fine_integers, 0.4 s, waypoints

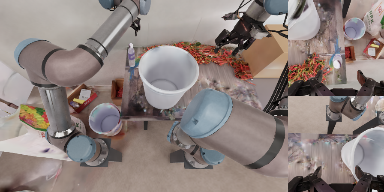R 413 -362 1124, -7 17 -98, 2 99 17, 87. L 680 121 1018, 0 1 -100, 8 100 1, 88. Camera -62 3 1590, 46 2 -89, 2 -100 -1
41284,-36180,112396,-191,-30543,-2576,8690,68009,12072,101822,1267,31386,88,8760

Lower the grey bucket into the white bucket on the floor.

41147,-36853,112561,-311,-30521,-2491,8760,68053,12028,101883,1284,31366,148,8759
